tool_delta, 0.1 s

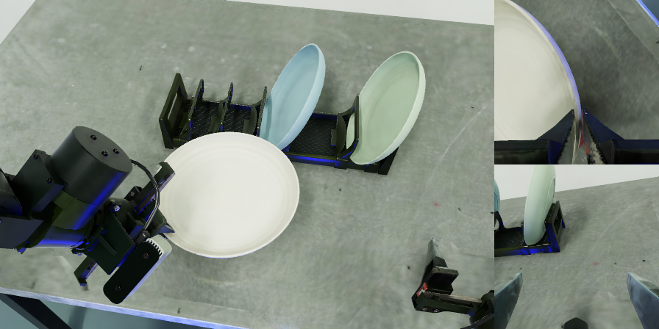R 276 500 231, 4 26 96, 98 18 -9, 88. L -104 492 261, 46 82 34, -65 57 -50, 5. Camera 614, 0 80 60, 100 0 0

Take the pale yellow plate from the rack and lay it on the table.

L525499512499501503495
